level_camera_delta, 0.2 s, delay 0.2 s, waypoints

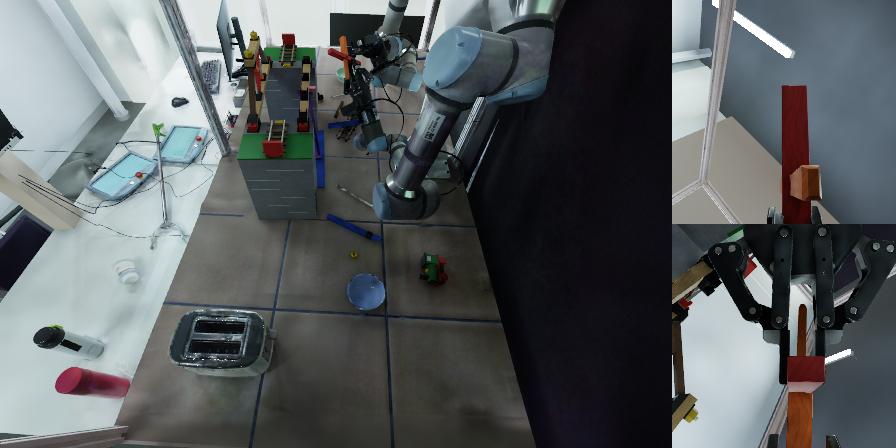R 56 495 1120, -65 -30 -70, 68 -65 -34, 34. L 61 528 1069, -34 -70 63, 69 -64 -34, 20. Camera 1019, 1 82 57, 100 -1 0

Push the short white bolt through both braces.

R508499509500500500501 L501500500501500500480
